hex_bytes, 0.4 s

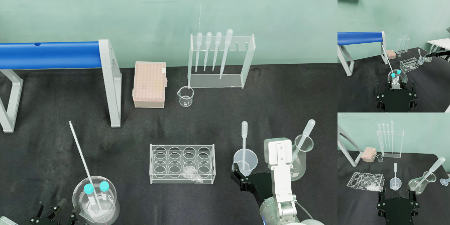R 183 850 306, -9 60 80, 99 0 12, 70. L -195 811 207, 43 31 85, 90 -10 -41, 25. Camera 984, 0 89 46, 100 0 0

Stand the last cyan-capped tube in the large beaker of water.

8008008008008008000008168027988018577F6018
